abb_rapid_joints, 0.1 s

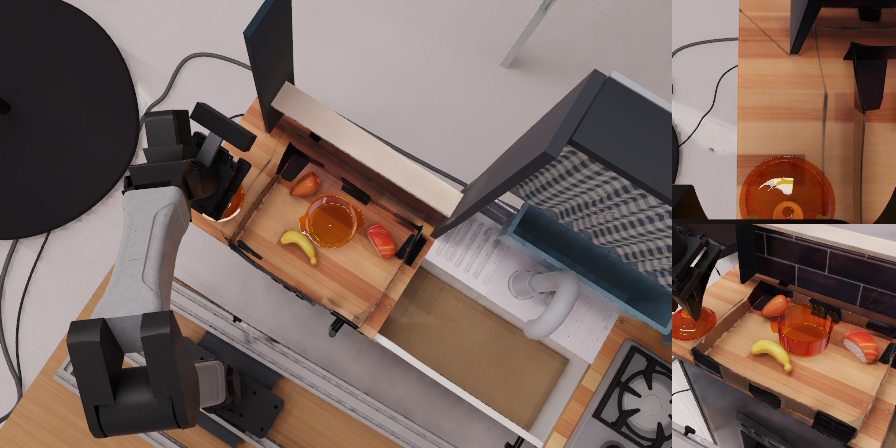R joints 38 94 56 -35 14 37, 248 177 35, 36 -1 -93, -2 -100 0, 46. Camera 196 -83 953, 13 7 -99, 53 -85 1
MoveAbsJ [38.0,93.7,55.8,-35.3,13.5,37.0], vmax, fine, tool0;
g_MoveTo 46.1;

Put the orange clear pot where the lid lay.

MoveAbsJ [37.8,91.2,59.7,-38.9,13.2,36.4], vmax, fine, tool0;
g_MoveTo 45.6;
